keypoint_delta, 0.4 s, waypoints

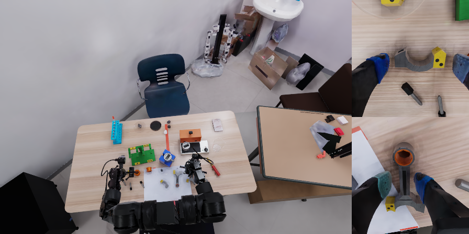R 79 1237 286, 0 100 0, 97 0 -23, 27. L -359 1238 294, -1 97 26, 100 0 4, 76. Camera 1251, -2 87 50, 100 2 0

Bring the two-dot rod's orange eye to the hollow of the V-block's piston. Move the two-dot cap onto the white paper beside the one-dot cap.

R500500501526500494473500506 L500500500446500498554500502
